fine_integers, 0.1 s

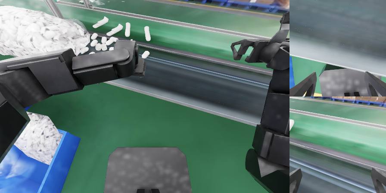R 591 -367 226, 93 2 -38, 3 -100 1, 99. L 564 75 92, 24 -2 -97, -9 -100 0, 69. Base. Camera 219 23 488, 50 0 -87, 0 -100 0
59126,-36696,22639,-25964,-397,-17505,9917,56394,7533,9169,31063,-1355,3827,6908,0,0,0

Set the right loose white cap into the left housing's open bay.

59126,-36697,22641,-25957,-404,-17520,9917,56394,7531,9179,31056,-1379,3850,6925,619,810,-104
